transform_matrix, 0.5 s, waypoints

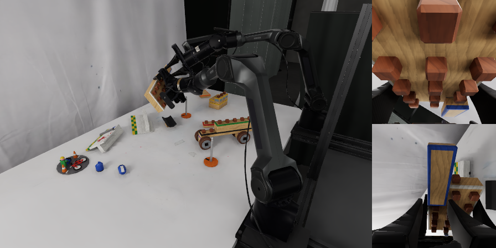R 540 -30 249, 73 45 -51, -36 -38 -85, 35. L 553 6 184, 92 -26 -30, 38 38 84, 95. Camera -47 715 497, 50 -73 -47, -83 -56 0
right matrix: 0.580 -0.363 0.729 0.540 -0.807 -0.380 0.452 -0.030 0.113 -0.851 -0.514 0.249; gripper: 0.035
left matrix: 0.103 0.379 0.920 0.553 0.887 0.383 -0.257 0.006 -0.450 0.843 -0.296 0.184; gripper: 0.095

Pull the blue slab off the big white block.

right matrix: 0.583 -0.379 0.719 0.557 -0.806 -0.383 0.452 -0.018 0.104 -0.842 -0.529 0.231; gripper: 0.034
left matrix: 0.103 0.379 0.920 0.553 0.887 0.383 -0.257 0.005 -0.450 0.843 -0.296 0.184; gripper: 0.055
